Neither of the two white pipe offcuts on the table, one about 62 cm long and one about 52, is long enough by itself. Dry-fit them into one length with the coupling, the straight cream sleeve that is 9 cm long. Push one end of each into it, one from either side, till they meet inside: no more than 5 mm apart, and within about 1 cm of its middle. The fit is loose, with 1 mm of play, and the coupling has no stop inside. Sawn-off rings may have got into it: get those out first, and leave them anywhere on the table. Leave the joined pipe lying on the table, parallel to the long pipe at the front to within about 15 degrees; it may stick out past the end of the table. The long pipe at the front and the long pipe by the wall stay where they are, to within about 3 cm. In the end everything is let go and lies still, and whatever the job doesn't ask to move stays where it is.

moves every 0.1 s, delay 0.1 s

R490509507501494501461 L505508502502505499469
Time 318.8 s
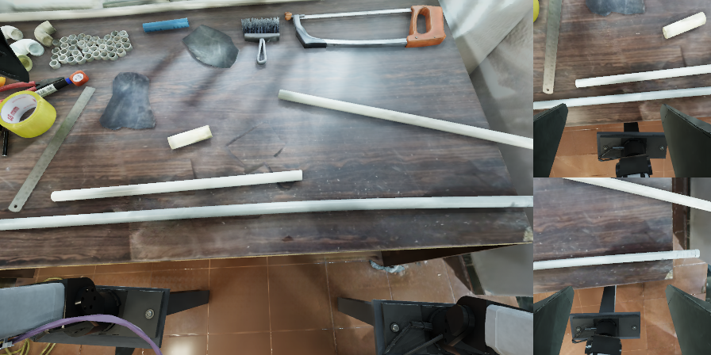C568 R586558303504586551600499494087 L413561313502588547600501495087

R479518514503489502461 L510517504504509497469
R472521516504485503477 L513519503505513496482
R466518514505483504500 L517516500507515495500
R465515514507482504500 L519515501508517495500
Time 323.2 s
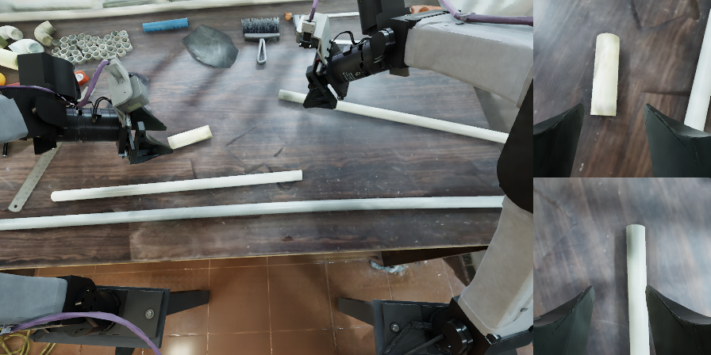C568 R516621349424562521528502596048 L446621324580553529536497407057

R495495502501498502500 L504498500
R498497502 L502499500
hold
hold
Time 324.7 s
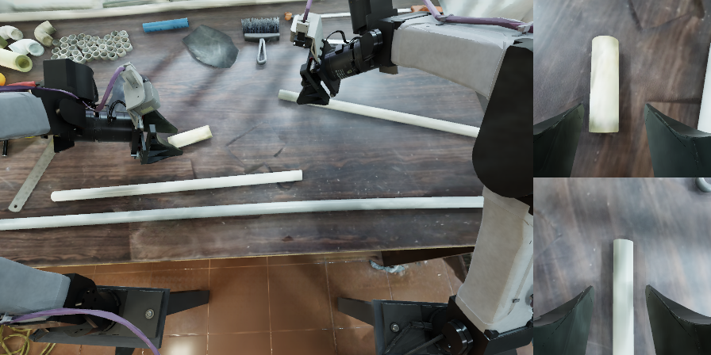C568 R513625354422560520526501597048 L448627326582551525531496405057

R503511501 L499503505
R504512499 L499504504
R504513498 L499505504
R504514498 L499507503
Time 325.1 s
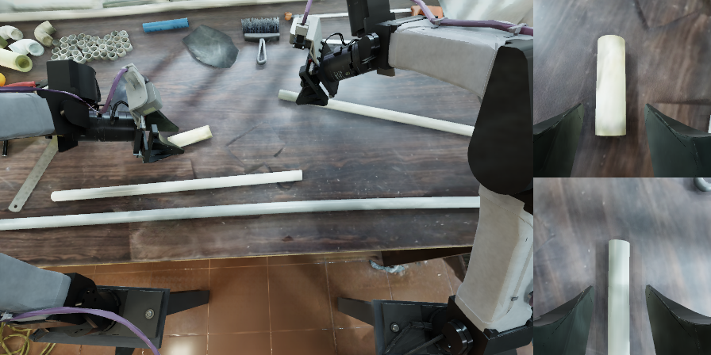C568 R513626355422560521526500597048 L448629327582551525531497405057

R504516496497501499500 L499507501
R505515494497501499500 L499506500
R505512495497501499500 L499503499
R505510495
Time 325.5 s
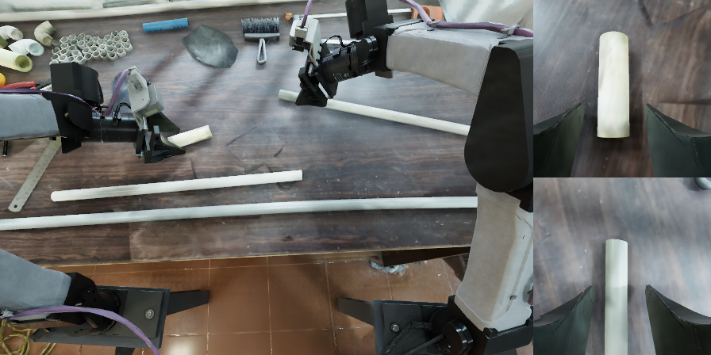C568 R513628355422559521526500597048 L448631328582551526531497405057

R505509495
R505510495
R505510495
R504509495
R503506497
R502503499
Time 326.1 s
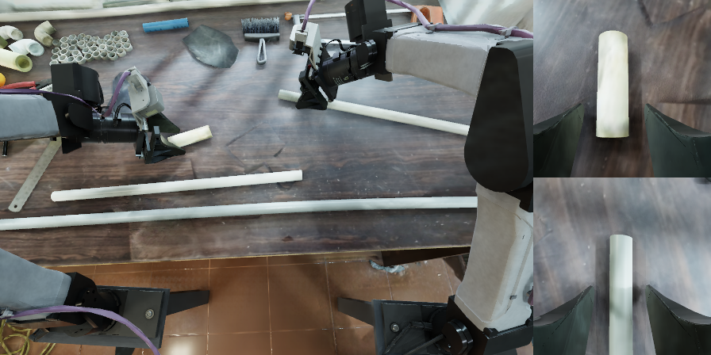C568 R513630354423560520526501597048 L448631328582551525531497405057

hold
hold
hold
hold
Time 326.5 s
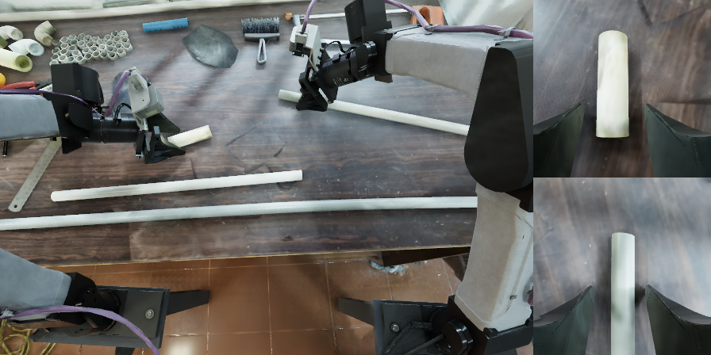C568 R513630354423560519526502597048 L448631328582551525531497405057

R501500501500501500460 L499500501500500500460
R501500501500501500460 L499500501500500500460
R501500500500501500469 L499500501500500500461
R501500500500501500480 L499500501500500500473
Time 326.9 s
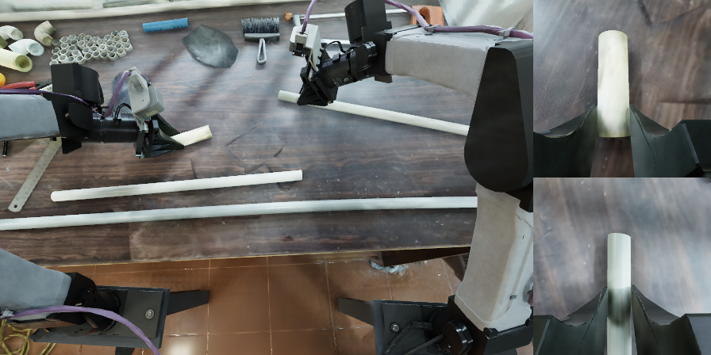C568 R513630354422560520526501597021 L448631328582551525531498405028

R501500500500501500480 L500500501500499500473
R501500499500500500480 L500500501500499500473
R501497499500500501490 L500497500500499498490
R501494499500500503490 L500494500500500497490
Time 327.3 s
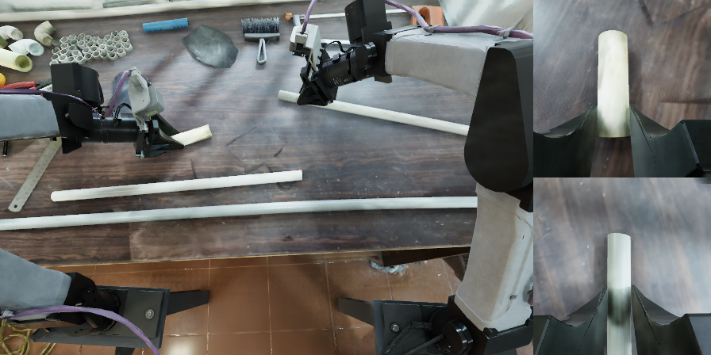C568 R513630354422560520526501597021 L448631328582551526531498405028

R501482499 L501481499499500499490
R501471499 L502468499499500502490
R504459494 L503461504500501510490
R506446493503499503490 L503457514503502517490
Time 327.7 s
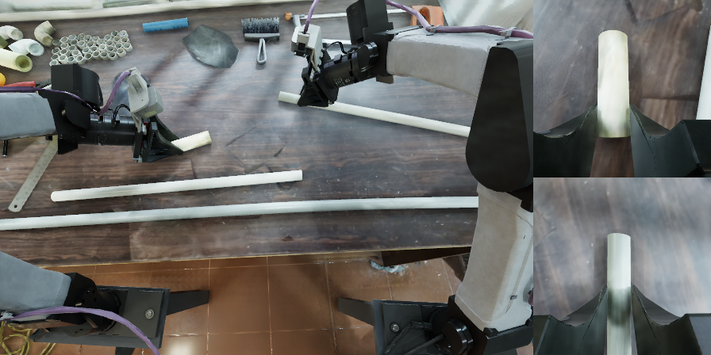C568 R514630352422560518526505597021 L449629324582554521531490405028

R512442488507497504490 L504462515503503521490
R516442481509494506490 L502470513502502522490
R515452481509494506490 L499477512503501518490
R515461477509492506490 L498478512503500518490
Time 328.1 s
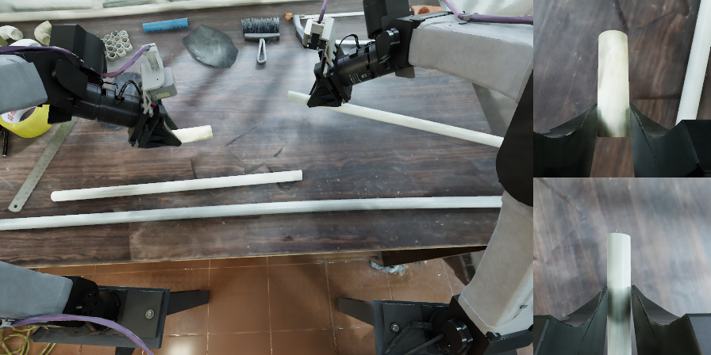C568 R518622347421560515525508596021 L451621324573567514527491404028

R516465472508491506490 L499477510502500519490
R514466474508492506490 L500478511503500517490
R515464476510491507490 L500483511502500517490
R516465472510490507490 L500488509500500519490
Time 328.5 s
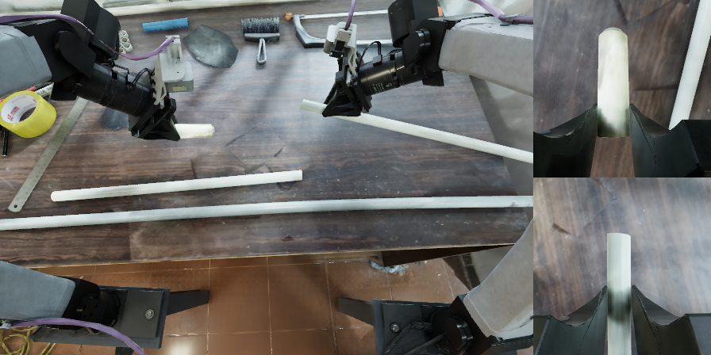C568 R525618336418556511520509598021 L452616325558581510524494403028

R513469476510491507490 L501492509500500517490
R514474477511491507490 L501495509500500518490
R515478473511490508490 L499495507500499519490
R513480476510491507490 L500494508501499517490
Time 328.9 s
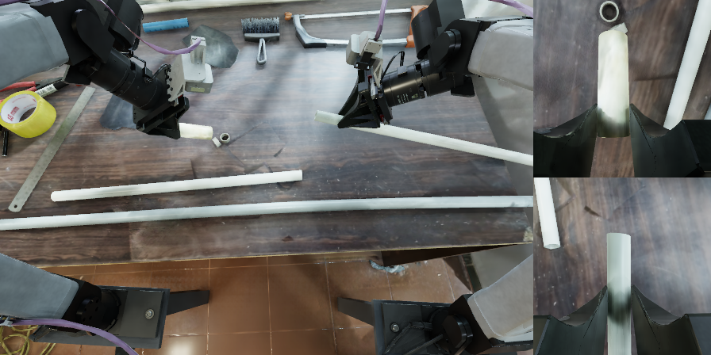C568 R532615326416553505513511599021 L453615324543590504521495402028

R513482478512490508490 L500494508501499518490
R512483477512490509490 L500494508500499518490
R512484479512491509490 L501494508500499517490
R510484485513492509490 L500494509501499515490
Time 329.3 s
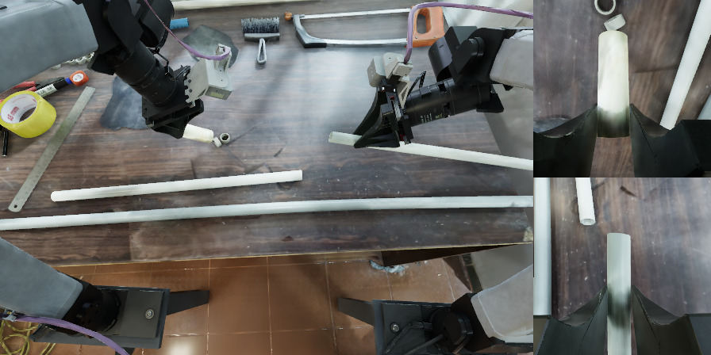C568 R538616316414550498505513599021 L454615324526597500518496402028

R506483489514493508490 L500494509502498512490
R504484492513494507490 L500494509503498511490
R503485494512495507490 L500493508503498509490
R502485496511496506490 L501493507503499508490
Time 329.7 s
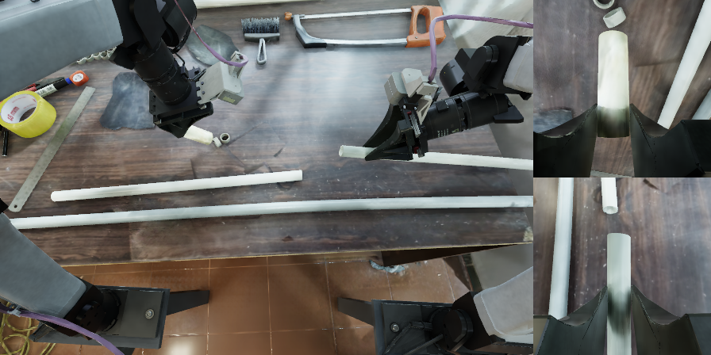C568 R542616309412547494498510599021 L454615324514599498517496402028

R502486498510497506490 L501494507502499506490
R501487498508497505490 L501494507502498506490
R500488499507498505490 L501494507502498505490
R499489501507499504490 L503494506501499511490
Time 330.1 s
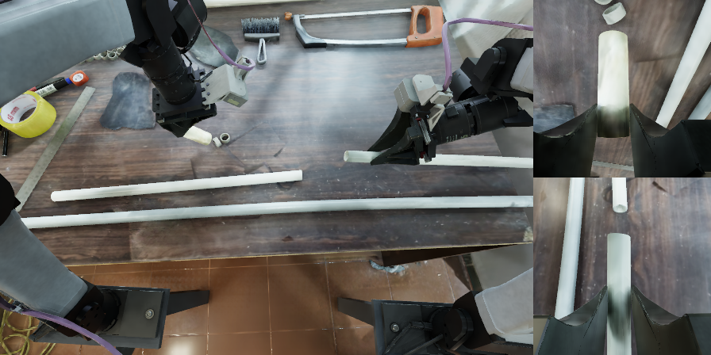C568 R544615307411544492495507600021 L454615325508600497516496401028

R498490502506500504490 L505493505500501517490
R498489503505500503490 L505495507502501514490
R498489503505500503490 L502496509504499509490
R497488504505500503490 L498493509505497505490
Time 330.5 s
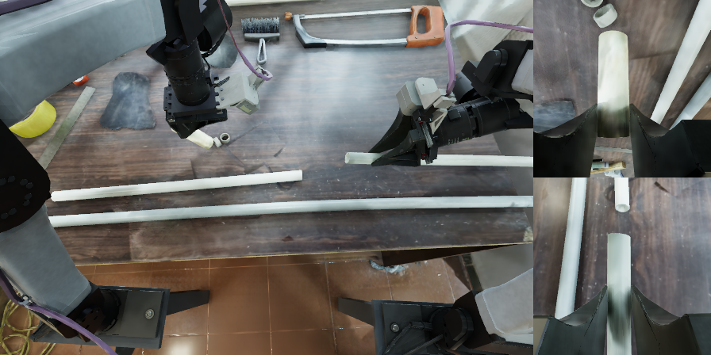C568 R544615306411544492494505600021 L456615324495600493513494401028

R497488504504500503490 L498492508504497503490
R497489504504500503490 L499494507504497502490
R498490504504501503490 L499495506503498501490
R499491505504501502490 L500496505503498501490
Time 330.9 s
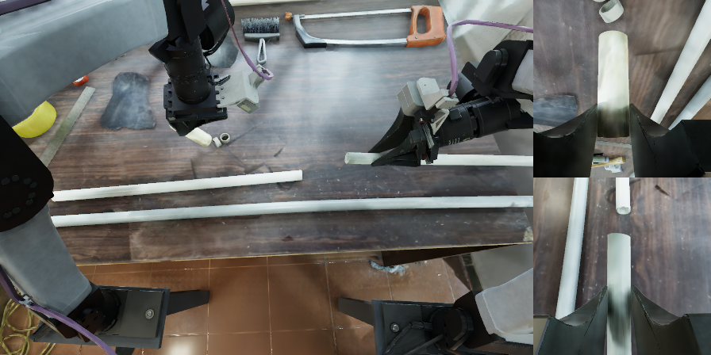C568 R544614306410543492493504600021 L456614325493600495514496401028

R499493504 L500497504
R500497502 L500499502
hold
hold
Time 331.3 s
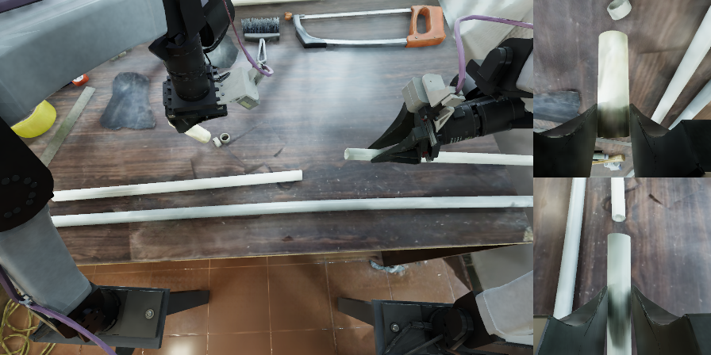C568 R543612307409541494494501600021 L455613326492600497516499401028

hold
L512500495500501492490
L523499491501502485490
L532498485501503479490
L537494478500504475490
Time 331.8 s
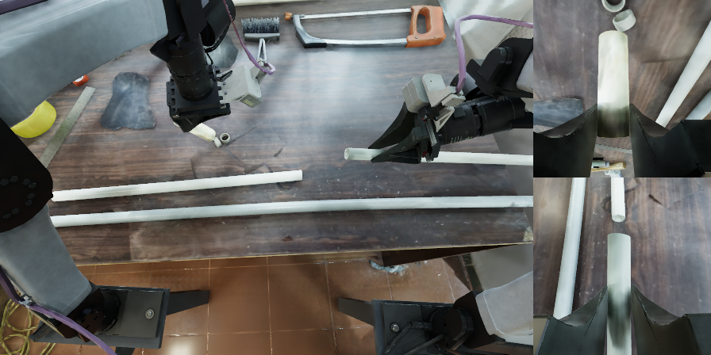C568 R543612307409541494494501600021 L457614327496600499516500401028

L540490476500504472490
L540490475500504471490
L540492473499504471490
L540492472498504472490
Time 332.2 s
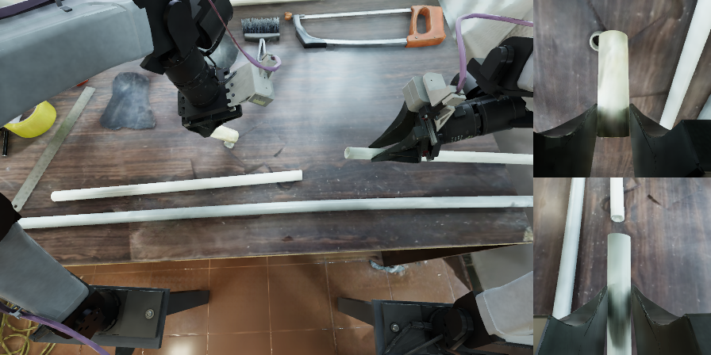C568 R543612307409541495494501600021 L468614324519598503513501401028

L540491472497505472490
L540491472497505471490
L540491471497505471490
L539490469497505472490
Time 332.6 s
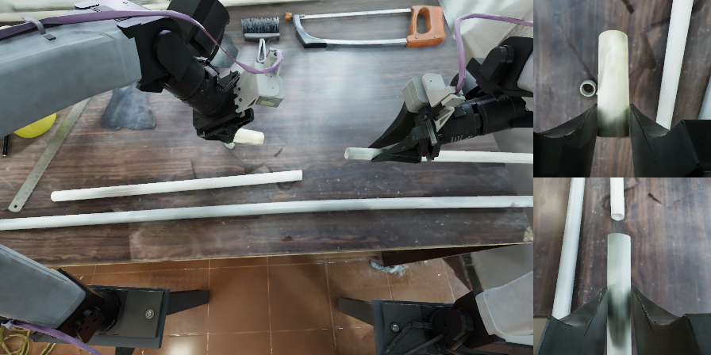C568 R543612307409541494494500600021 L481614320547588506511501401028

L538489468497506472490
L537489468497506472490
L536489468496506473490
L535490466495506473490
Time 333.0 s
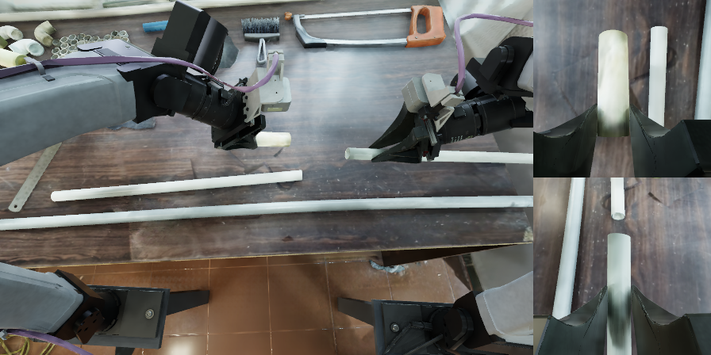C568 R543612307409542494494501600021 L493613316569571508508504400028

L532491467494506476490
L526493468493506481490
L521494472493505485490
L515495476494505489490
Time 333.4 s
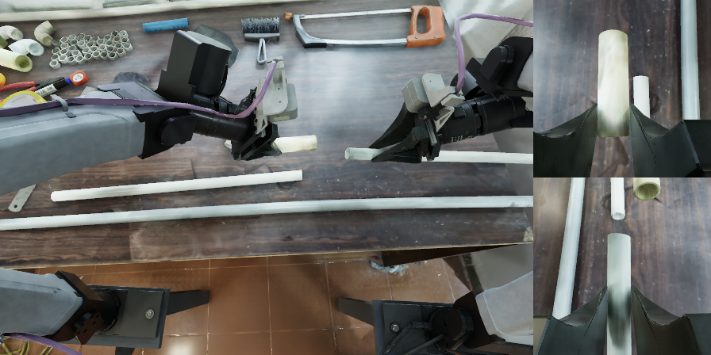C568 R543612307409542494494501600021 L504611312584553507506503400028

L511498480494504493490
L509500483495504496490
L509503485496504497490
L509505487497504498490
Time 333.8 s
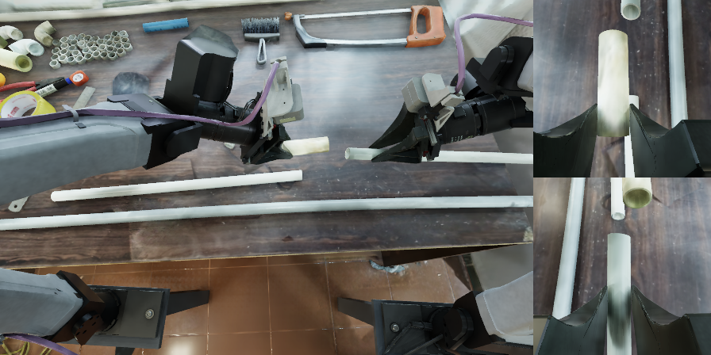C568 R543612307409542494494501600021 L508610310588548505505501400028

L508506488497503498490
L508505490497503499490
L507504491498503499490
L504504493
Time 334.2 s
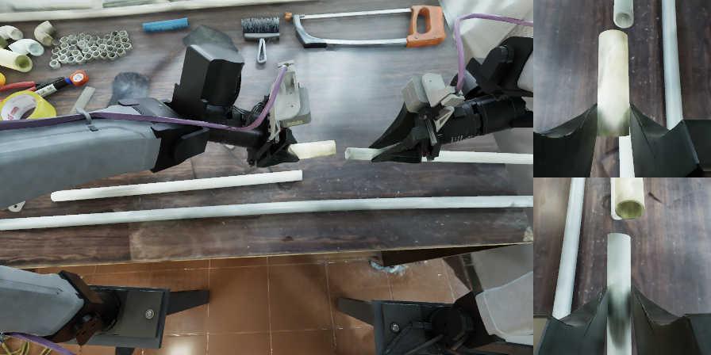C568 R543612307409542494494501600021 L511611308588547503504499400028

L503500495
L502498496
L502498496
L502498496
L502498496
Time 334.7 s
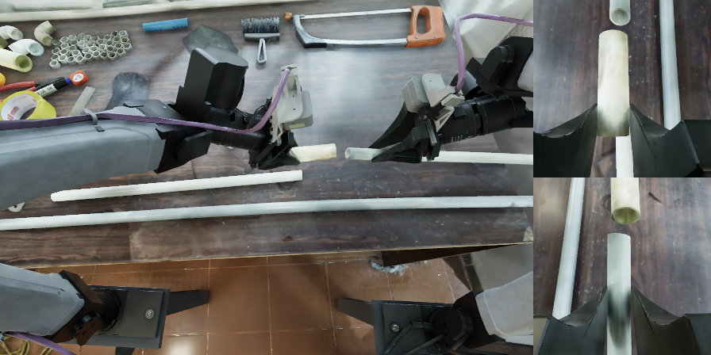C568 R543612307409542494494501600021 L511612308588547502504498400028

L501499495
L501500495
L500500495
L500500496
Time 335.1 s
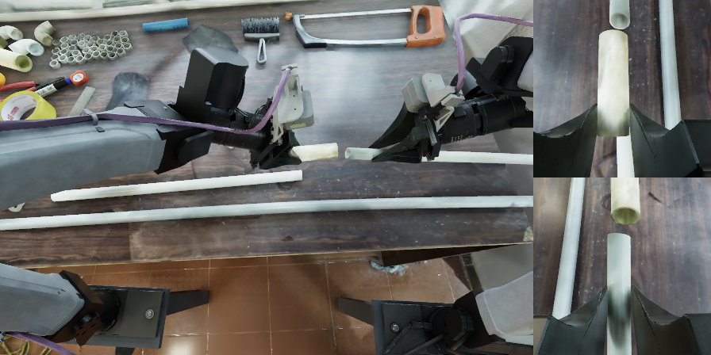C568 R543612307409542494494501600021 L512611308589546502503499400028

L499501497
L499501497
L499501498
L499502498
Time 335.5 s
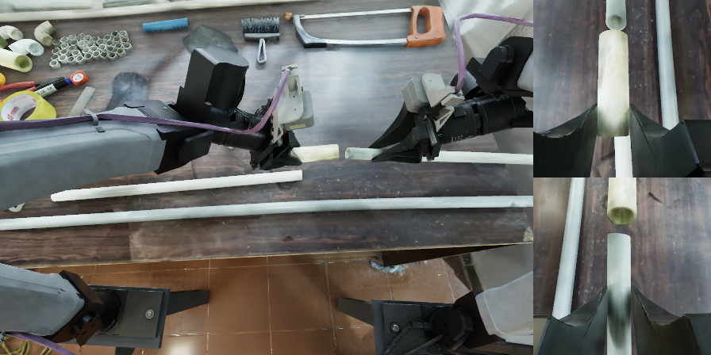C568 R543612307409542494494501600021 L512611307589546501502498400028

L499501499
hold
hold
hold
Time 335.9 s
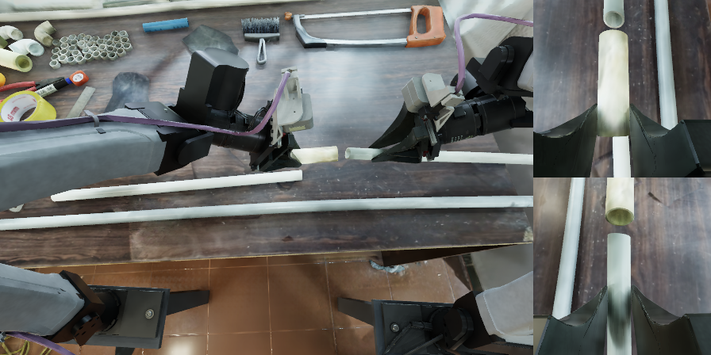C568 R543612307409542494494501600021 L512612307589546501502498400028

L502499499500499500490
L504499498500498501490
L506500499
L507500502500497501490
L507501506501496501490
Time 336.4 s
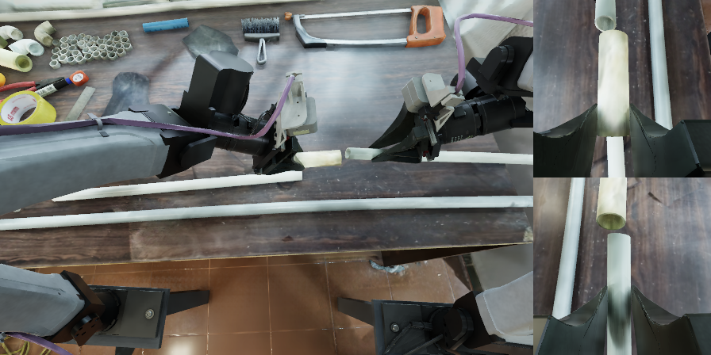C568 R543612307409542494494501600021 L513612305589546499500497400028

L508502507501496501490
L507503508500496502490
L506504508500496502490
L506502510501497501490
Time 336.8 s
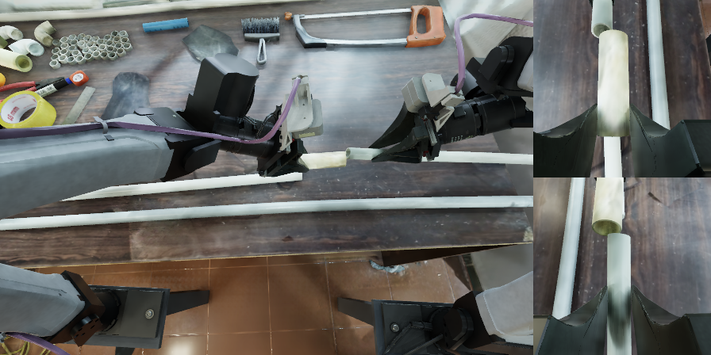C568 R543612307409542494494501600021 L515612304589546500501497400028

L505500510501497501490
L505499510501497501490
L504497510501497501490
L504497511502497500490
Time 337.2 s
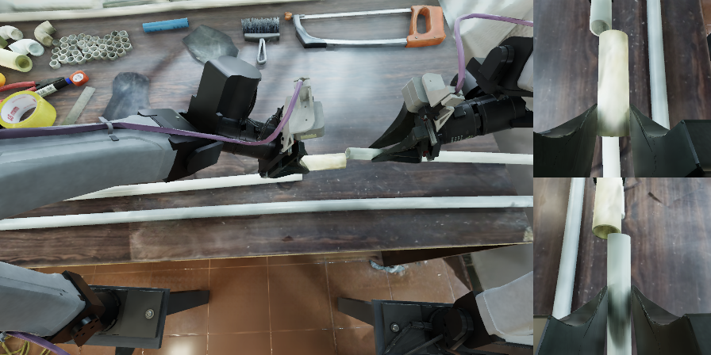C568 R543612307409542494494501600021 L515613304588547499501497400028

L504497511502497500490
L503498509501497500490
L502498507
L502498504
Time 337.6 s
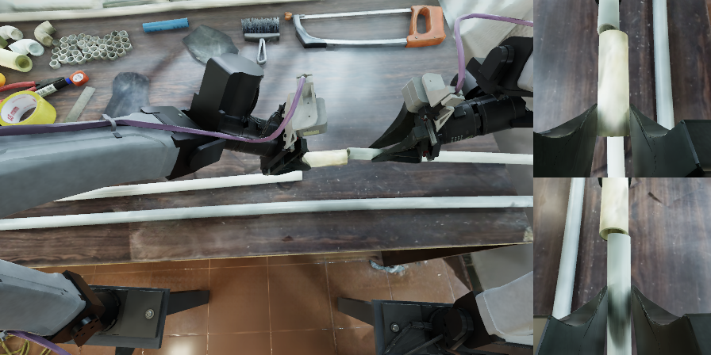C568 R543612307409542494494501600021 L516613306588547502503498400028

L501499502
hold
hold
hold
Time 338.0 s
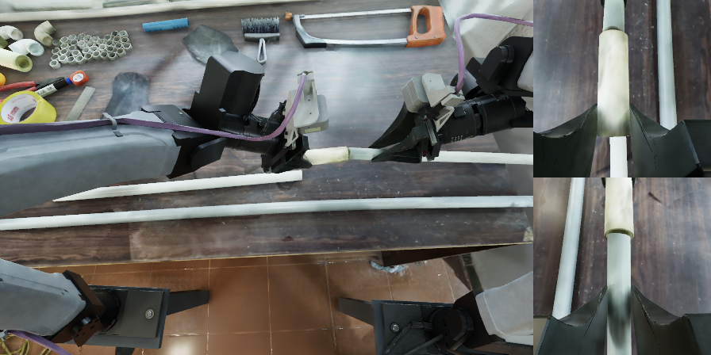C568 R543612307409542494494501600021 L516612306588547503504498400028

hold
L501497499
L501494499
L502491499
L502489498
L503488499
L503487499
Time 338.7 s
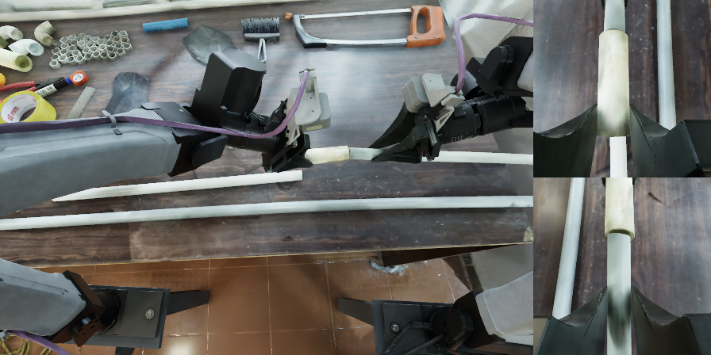C568 R543612307409542494494501600021 L517612307588548503504497400028

L503488499
L504488499
L505488499
L505489499
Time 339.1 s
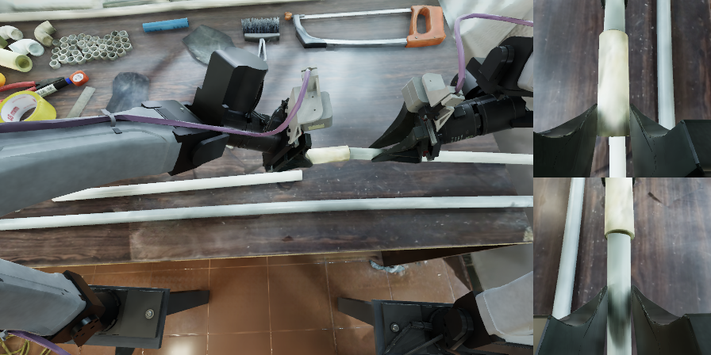C568 R543612307409542494494501600021 L517612306587548503505497400028

L505491499
L506493500
L506495500502502500490
L506498500501502502490
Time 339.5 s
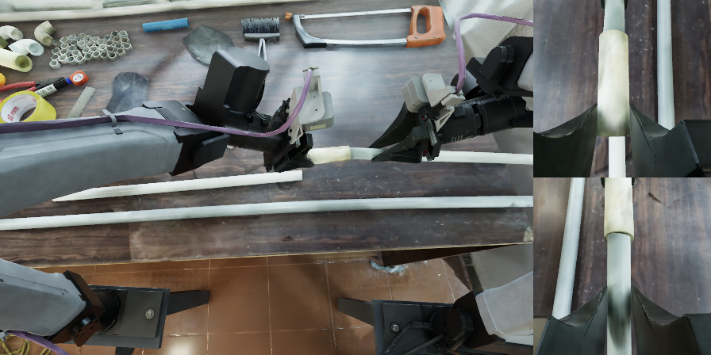C568 R543612307409542495494501600021 L517612306587549503505497400028

L504497500
L503498500
L502498499
L502498499
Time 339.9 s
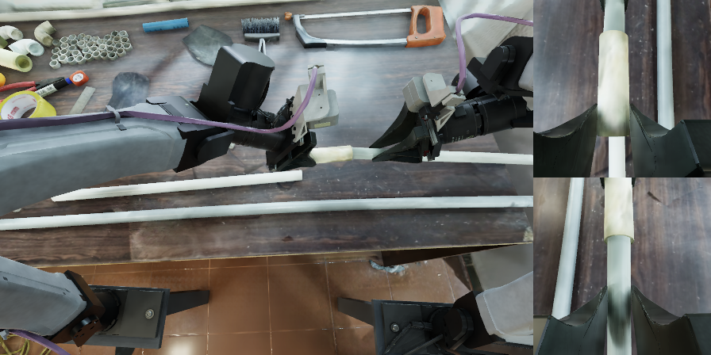C568 R544612307409542495495501600021 L518611307587550502505496400028

L502498499
L502498499
L502498499
L502498499
L502498499
L501498499
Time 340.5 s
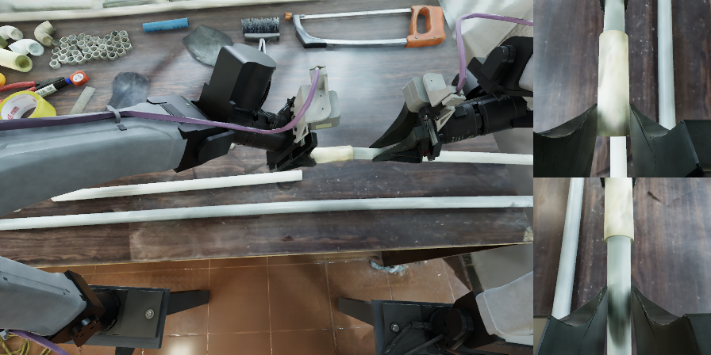C568 R544612307409542495495501600021 L518611307586550503504497400028

L501498499
L501498499
L501498499
L501498499
L501499499
L501499499
L501499499
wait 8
L500499499500500501490
L500499499500499502490
L500499500500499504490
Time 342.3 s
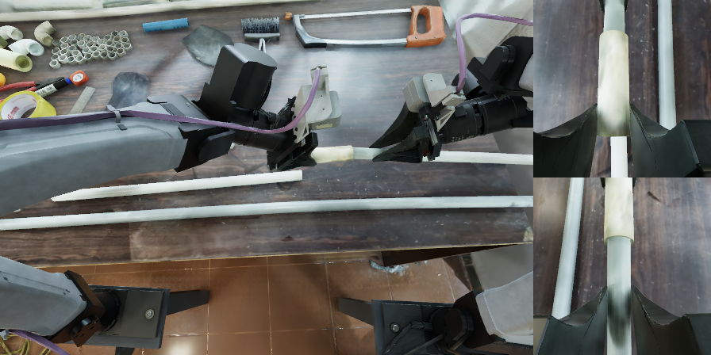C568 R544612307409542495495501600021 L518611307586550503504498400028

L500499500500500506490
L500499500500500507490
L501500500501500506490
L501500500502500506490
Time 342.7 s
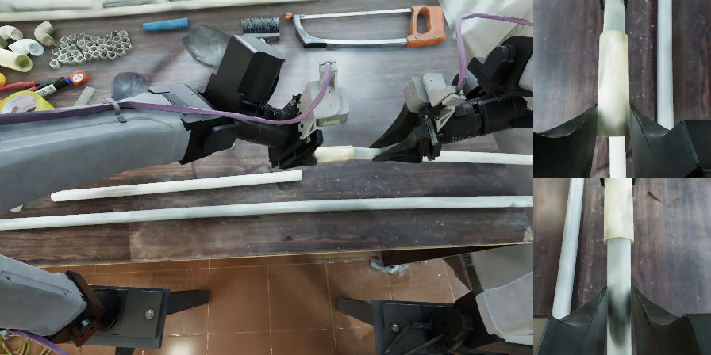C568 R544612307409542495495501600021 L519610307583555502505496400028

L502500500501500507490
L503500500501500507490
L504500501501500507490
L505501501502500506490
